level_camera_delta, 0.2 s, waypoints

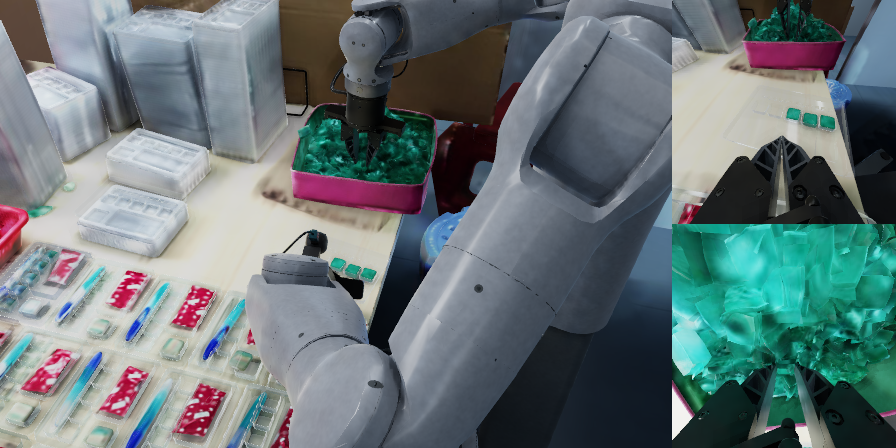R 59 705 1005, 0 100 -1, 92 0 -39, 18. L -10 739 731, 11 64 76, 99 0 -14, 0. Camera 759, 1 65 76, 100 -2 0

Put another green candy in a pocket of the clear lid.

R499463495500500500494 L500500500500499500501
